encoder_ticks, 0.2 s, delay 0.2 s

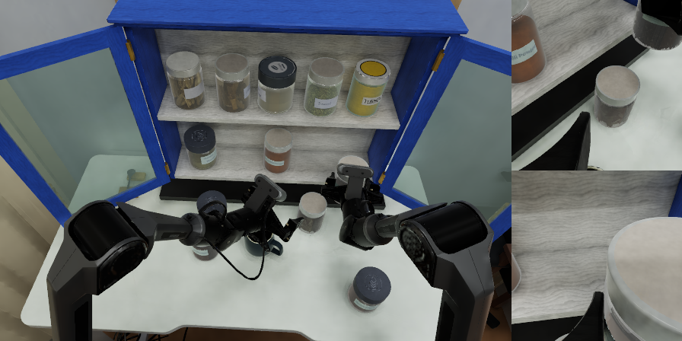R joints 22 117 -45 40 -48 -18, 461 -221 242, 92 -12 -38, -13 -99 0, 80. L joints -41 115 -57 5 -24 -3, 367 -49 241, 59 -64 -50, -72 -69 4, 99. Camera -90 4 965, 62 2 -79, 4 -100 0
2294,3376,1532,2500,1504,1843,80,1582,3355,1397,2106,1777,2015,99

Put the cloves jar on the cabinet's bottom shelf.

2234,3491,1353,2505,1555,1806,68,1498,3436,1375,2074,1693,2042,100
